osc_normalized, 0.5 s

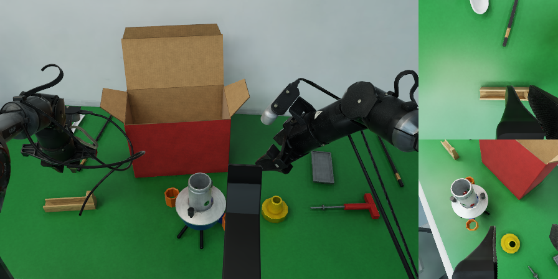R 323 -87 212, 31 54 -79, 87 -50 0, 72. L 353 349 110, 27 12 -96, 8 -99 -11, 22. Camera -196 11 752, 71 3 -70, 5 -100 0

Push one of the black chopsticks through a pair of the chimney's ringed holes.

[0.000, 0.000, 0.000, 0.000, 0.000, 0.000, -0.46, 0.328, 0.052, -0.146, -0.074, 0.047, -0.139, 0.55]
